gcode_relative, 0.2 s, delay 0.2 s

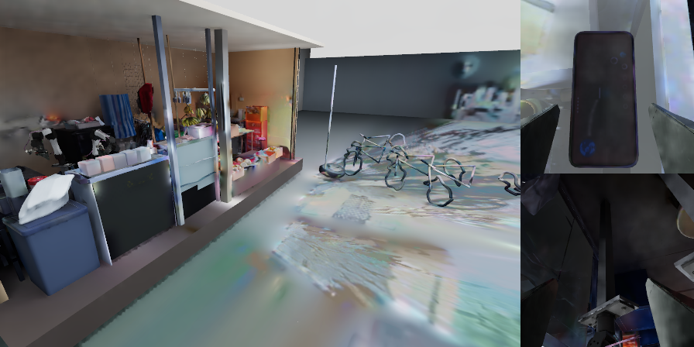R 287 -102 450, 3 -5 -100, -74 -67 1, 86. L 248 461 427, 77 -42 -49, -48 -88 0, 87. Camera 2800 2283 1245, -94 -4 -35, -4 100 0

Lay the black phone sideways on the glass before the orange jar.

T1 G91 G1 X0.0 Y0.0 Z0.0 A0.0 B0.0 C0.0 S87.0
T2 G91 G1 X-0.5 Y0.0 Z0.9 A0.3 B-0.1 C0.1 S87.0
